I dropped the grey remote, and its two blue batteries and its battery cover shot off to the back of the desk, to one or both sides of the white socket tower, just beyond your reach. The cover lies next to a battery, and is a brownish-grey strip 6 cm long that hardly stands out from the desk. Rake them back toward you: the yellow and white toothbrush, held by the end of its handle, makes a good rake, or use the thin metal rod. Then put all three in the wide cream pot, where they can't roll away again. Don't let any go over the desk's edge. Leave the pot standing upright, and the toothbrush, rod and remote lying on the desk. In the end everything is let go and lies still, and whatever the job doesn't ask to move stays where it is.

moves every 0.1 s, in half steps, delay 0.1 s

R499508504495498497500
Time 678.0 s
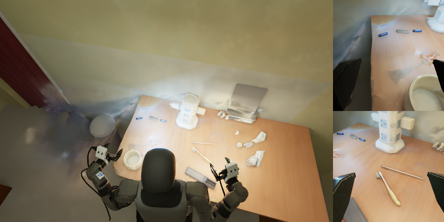C556 R564718324465527589593502536082e549726259 L431725346540529587591494459082e438733278

R499514506491494494500
R498524511486490488492
R498528513483488487492e528476487
R497532515481488485495e530472486
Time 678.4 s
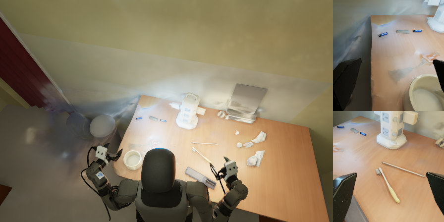C556 R563721325463534586592501539077e551725259 L431725346540529587591494459082e438733278

R494524511486490490500
R492522514488488492492
R496526513486488488493
R499530514481488485500
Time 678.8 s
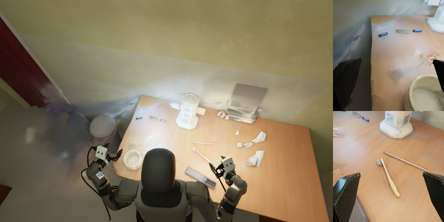C556 R562726328460545580589499546070e555721258 L431725346540529587591494459082e438733278

R498526513485490486500
R500526512485490486493
R501528514483490487493e528480511
R501530516483488485500e531476515
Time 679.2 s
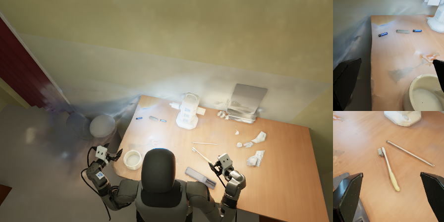C556 R562731330458556571585497552063e560719260 L431725346540529587591494459082e438733278

R498526513486490488500
R498526513486492488493
R501524514485490486493
R503528516481490485500
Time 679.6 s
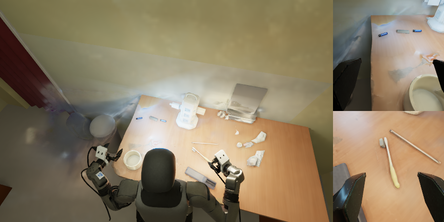C556 R561736332458566562581496559057e564715263 L431725346540529587591494459082e438733278

R504526511483492487500
R502526512485492486493
R503526514485490486493
R503528516483488485500
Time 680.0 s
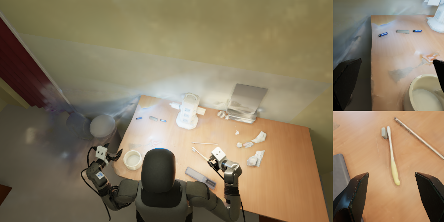C556 R561741334459575552576497564051e568713268 L431725346540529587591494459082e438733278

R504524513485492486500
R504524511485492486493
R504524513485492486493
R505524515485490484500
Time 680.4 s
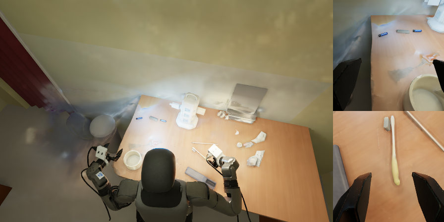C556 R560746336462583541571498570044e570711274 L431725346540529587591494459082e438733278

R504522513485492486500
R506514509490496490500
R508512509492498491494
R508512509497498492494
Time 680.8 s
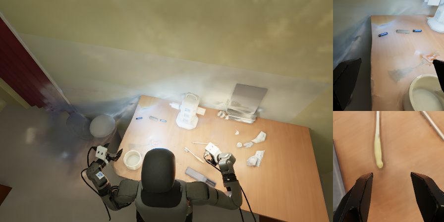C556 R560750337465588532568500574041e572710279 L431725346540529587591494459082e438733278

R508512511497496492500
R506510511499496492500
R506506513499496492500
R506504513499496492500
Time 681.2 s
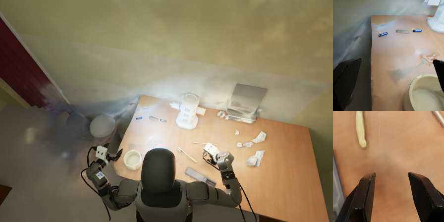C556 R560754338467590527566502575037e572710282 L431725346540529587591494459082e438733278

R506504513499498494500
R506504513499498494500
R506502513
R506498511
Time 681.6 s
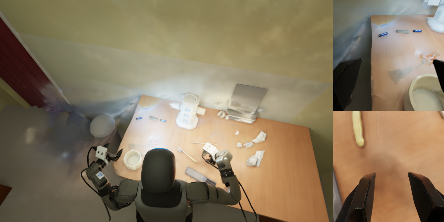C556 R560756338469592523565503576037e572710284 L431725346540529587591494459082e438733278

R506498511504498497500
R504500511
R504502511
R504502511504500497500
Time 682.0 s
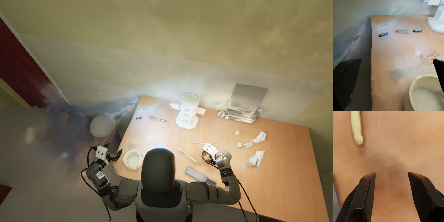C556 R560758338469592522564503577037e571710285 L431725346540529587591494459082e438733278

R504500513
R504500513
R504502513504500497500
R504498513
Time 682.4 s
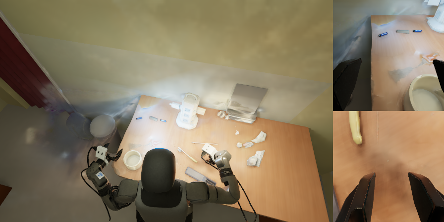C556 R560759338469593521564504577037e571711285 L431725346540529587591494459082e438733278

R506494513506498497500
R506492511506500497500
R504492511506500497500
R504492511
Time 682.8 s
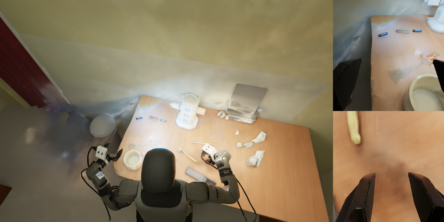C556 R560760339469593521563503577037e571711285 L431725346540529587591494459082e438733278

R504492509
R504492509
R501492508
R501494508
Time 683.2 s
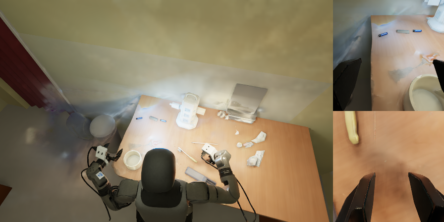C556 R560760339470593522564502577037e571711285 L431725346540529587591494459082e438733278

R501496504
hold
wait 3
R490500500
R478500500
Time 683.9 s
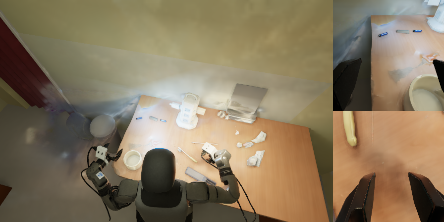C556 R560759340470593523564501577037e571711286 L431725346540529587591494459082e438733278

R467500500500498500500
R469502498
R469502498
R467504500498496500500
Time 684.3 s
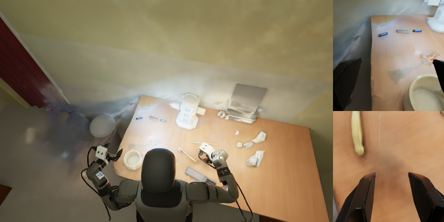C556 R556759340471593523563500577037e570712286 L431725346540529587591494459082e438733278

R464504501
R467504498
R469504496
R471504497498496500500
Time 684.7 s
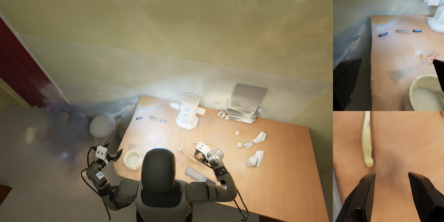C556 R551759340470593523562501578037e569714288 L431725346540529587591494459082e438733278

R473502499
R475504498
R475504498
R477504498
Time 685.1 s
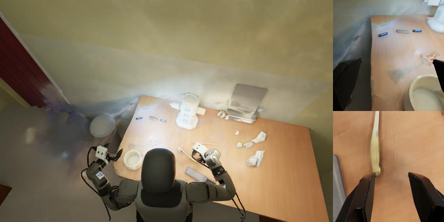C556 R547759341470593522561501579037e568715289 L431725346540529587591494459082e438733278

R481502497
R483502497
R486502499
R484504499500496500500
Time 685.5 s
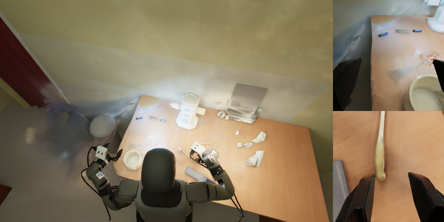C556 R544759340470593522562501579037e567715290 L431725346540529587591494459082e438733278

R484504499
R484502499
R484502499
R484502499
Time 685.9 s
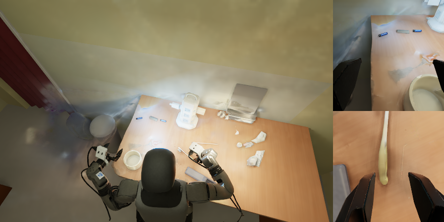C556 R543759341470593522561501579037e567716291 L431725346540529587591494459082e438733278

R483504497
R483504497
R484502499
R484502499
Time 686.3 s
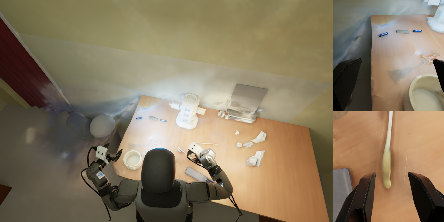C556 R541759340470593522561501579037e566717292 L431725346540529587591494459082e438733278

R484502499
R487502498
R491502498
R493502497
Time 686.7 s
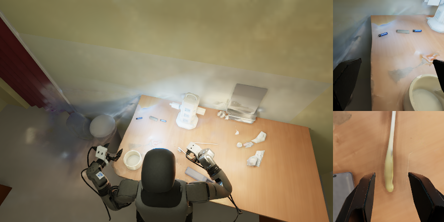C556 R539759341470593522561501579037e566717292 L431725346540529587591494459082e438733278

R493502497
R493504497
R494504499
R496502499
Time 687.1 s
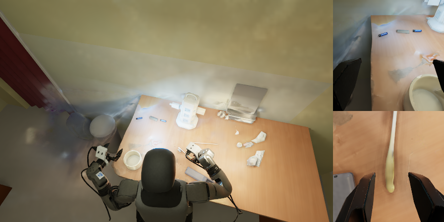C556 R539759340470593522560501580037e566717292 L431725346540529587591494459082e438733278

hold
hold
hold
R500504500500498500491
R500508500500500500491
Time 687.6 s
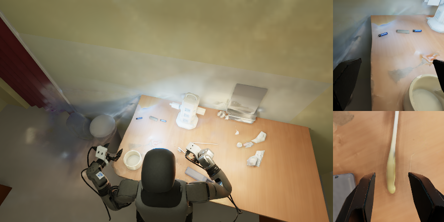C556 R539759340470593521560501580035e565717293 L431725346540529587591494459082e438733278

R500512500500500500495
R502514500
R502514498
R502514498500502500500
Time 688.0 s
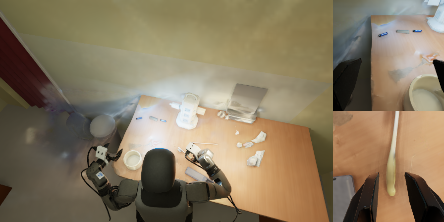C556 R538760341470593522560501580029e565718292 L431725346540529587591494459082e438733278

R502514498
R502514498
R502510500
R502510498
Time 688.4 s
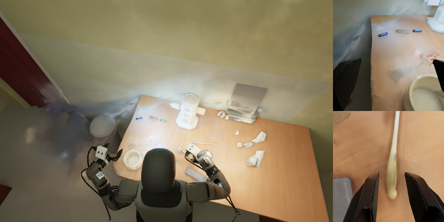C556 R538762341470593522560500580029e564719292 L431725346540529587591494459082e438733278

R502512498
R502514498
R502514498
R502512498
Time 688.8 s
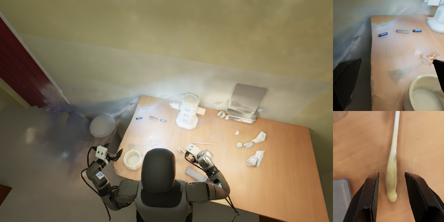C556 R538764341470593522561500580029e564719291 L431725346540529587591494459082e438733278

R502512498
R502514498
R501514496
R501514496
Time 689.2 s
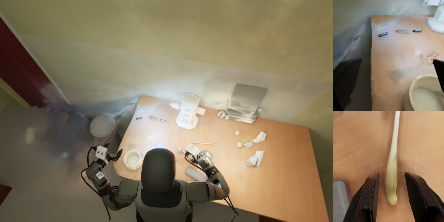C556 R538766341470593522561500580029e563720291 L431725346540529587591494459082e438733278

R501512496
R502512498
R502514498
R500500500500500500500
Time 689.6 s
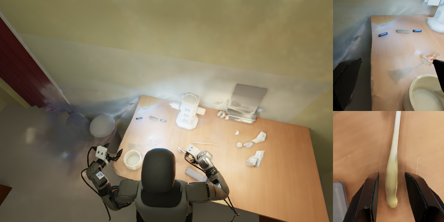C556 R538767341470592523560500580029e563720291 L431725346540529587591494459082e438733278

R500500500
hold
hold
hold
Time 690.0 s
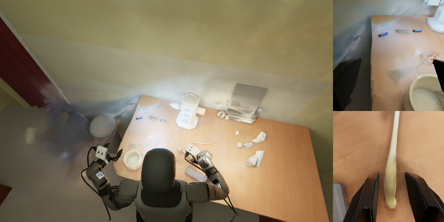C556 R538767341470592523560500580029e563720291 L431725346540529587591494459082e438733278

R500502498500500500471
R500502498500500500471
R500500500500500500485
R500500498500500500489
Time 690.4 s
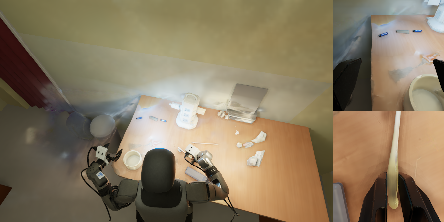C556 R538767341470592523560500580012e563720291 L431725346540529587591494459082e438733278

R500502498500500500489
R500502498500500500489
R500484498
R500466498
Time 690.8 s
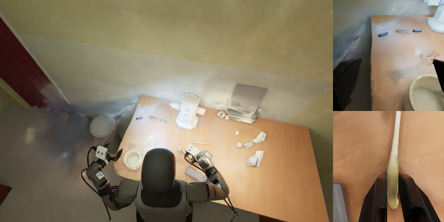C556 R538766341470593523560499580012e563720291 L431725346540529587591494459082e438733278

R500450500
R499444504
R496462503
R496482501
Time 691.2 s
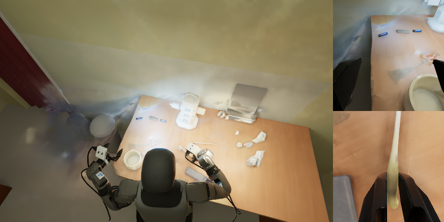C556 R539760341471593523560499580012e565718292 L431725346540529587591494459082e438733278

R498492502
R499494504
R499494504
R499494504
R500496502
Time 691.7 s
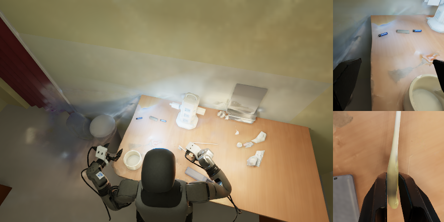C556 R538758341471593523560499580012e565717293 L431725346540529587591494459082e438733278

hold
hold
hold
hold
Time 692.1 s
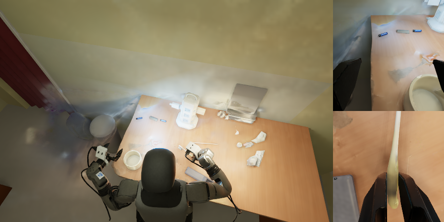C556 R539758341470593523560499580012e565717293 L431725346540529587591494459082e438733278

R492500512 L505500503498500500500
R486500521 L509500506496498501500
R484502525 L514498508494498501500
R486508521496504499490 L512496508
R484508523496506499490 L509498506494500503500
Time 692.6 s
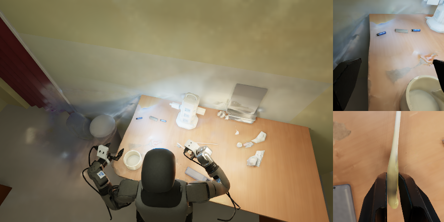C556 R536757345469592524560499580012e564717297 L433725347541530586591492460082e438733279

R484508525498506498490 L507498507
R486506525500506498490 L507498507496498503500
R489506526499506496490 L507498507
R487504529499506496490 L507498507496498503500
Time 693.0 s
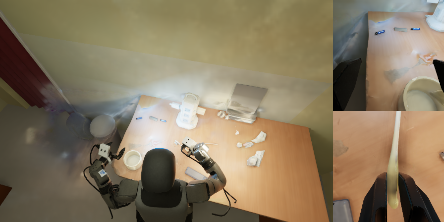C556 R532757349469592524562501579012e561718302 L434725348540533585591492460082e437732280

R487506529499506496490 L505498507
R491506520499506496490 L503498506
R491506520499508496490 L505498505496498503495
R488504523499508496490 L507498507496498503495
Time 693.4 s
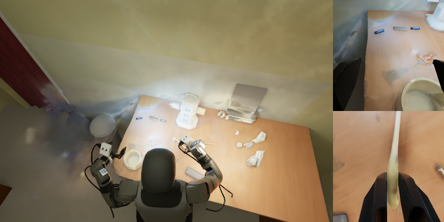C556 R529758354470592524564501577012e557718306 L435725348540535585591491461081e437732281

R483502528500510498490 L507498507496498503500
R485504527499510496490 L507498507496498501500
R485504527499510496490 L507498507496498503500
R485504527501510496490 L508498509496498503500
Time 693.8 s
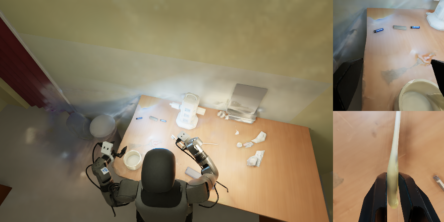C556 R526758358470592525568502574012e553718310 L437725349539537584592491461077e436732282

R485504527501510496490 L508498509494498503500
R492502522501508496490 L505498507
R490500522501510496490 L505498505
R484500525501514496490 L507498507496498501500
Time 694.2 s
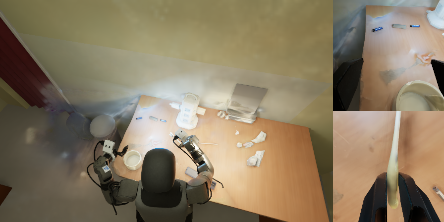C556 R523759361472592526571501570012e548718313 L439725350539540583592490462077e435731285

R479500528502516498490 L510498510494496503500
R485500527501518496490 L512498510494496503500
R485500527501518496490 L512500508494496503500
R486500523501514496490 L508500509
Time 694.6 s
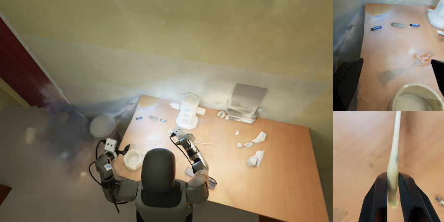C556 R518759365474592528577502564012e542719316 L441725352538542582592490463077e434731287

R484500521501518496490 L510500510494498503500
R482500522501520496490 L512500512494498503500
R476500523501524496490 L516500511492496503500
R482500524501524494490 L516500511492496501500
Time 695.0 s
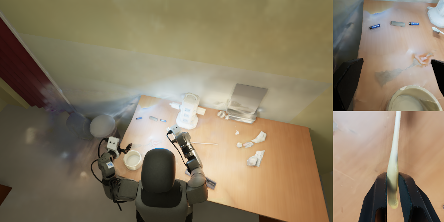C556 R514759369477592531584502555012e534718318 L443725353537546581593489464077e434730290

R479500520501526494490 L519500513490496502493
R479500518501530494490 L527500513490496502493
R478500514501530494490 L531498513488496500500e461462509
R480500512503532493490 L540494509487500496500e469466520
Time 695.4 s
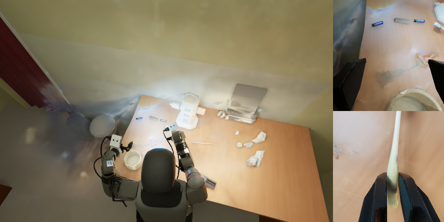C556 R509760371483593533592503539012e524716319 L445726356531551580594492468071e432728293

R480500512503534493490 L545492510489500494500
R481498510503528493490 L540494509491502494500
R483498509503528493490 L534500510491500498500e480476504
R481500508503532493490 L531502513492498499500e473468499
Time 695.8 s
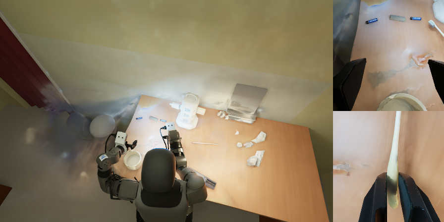C556 R505761372491593535598503520012e515714319 L451726357530556577595491469071e429724296

R481496506503524493490 L524502510495498497500
R487506504503516493490 L524502510495498495495
R493516505505510493490 L521500512495496497495
R485512509507504495490 L518498511e485474507
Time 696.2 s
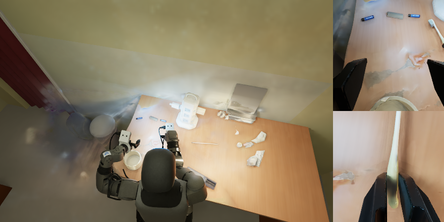C556 R503764372498594534600501503012e511711318 L455727359529559575595490470067e425720296

R485508509508498497490 L516498511498498498500e485472507
R487508506506496497490 L516498511498496498500
R489502506506494497517 L516494511
R491498504503494495517 L505492507
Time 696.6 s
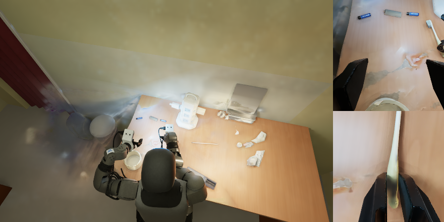C556 R503766372499593536600501499013e510712318 L458728360528561574595490472066e424717298

R492496503501494496513 L497492507
R494496501501494494500 L495490507
R496496501501494496500 L495490507
R496496501503494495500 L497490507
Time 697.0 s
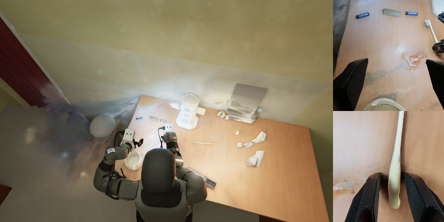C556 R502767373499593536600502500027e511711318 L459728360528562573595490472066e424716298

R494496501501494496500 L497492505
R498484502 L507498507500498500500
R498474502502496498500 L520502511498498500500
R501468506 L526508509494498501500
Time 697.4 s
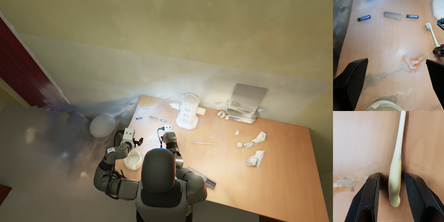C556 R502766372500593536600499502027e510712318 L459727361527561574596490473066e424716299

R510464510510496500500 L523514506494498501493e490472510
R516468507510494500500 L519514503494498501493
R522462510514494499500 L523510502
R518460511514492501500 L523506502496500501500
